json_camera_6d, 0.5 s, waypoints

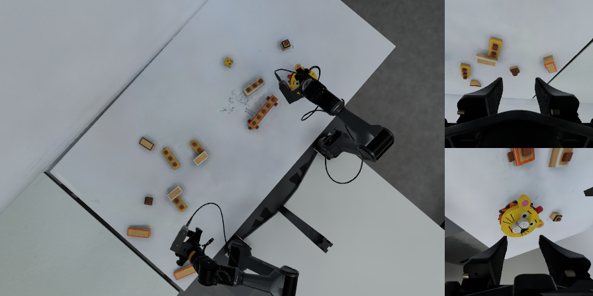R 329 -257 1211, 18 -35 92, -57 -80 -19, 62. L -152 333 1161, -48 -25 84, -50 86 -3, 50. Camera 1340, 0 -4 -100
{"right": {"position": [0.329, -0.257, 1.211], "rotation": [-0.799, 0.493, 0.345, -0.574, -0.795, -0.194], "gripper": 0.062}, "left": {"position": [-0.152, 0.333, 1.161], "rotation": [0.717, 0.441, 0.540, -0.505, 0.863, -0.033], "gripper": 0.050}}

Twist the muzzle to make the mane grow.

{"right": {"position": [0.329, -0.261, 1.210], "rotation": [-0.987, -0.095, 0.132, 0.056, -0.961, -0.269], "gripper": 0.063}, "left": {"position": [-0.152, 0.333, 1.161], "rotation": [0.717, 0.442, 0.539, -0.505, 0.862, -0.034], "gripper": 0.050}}
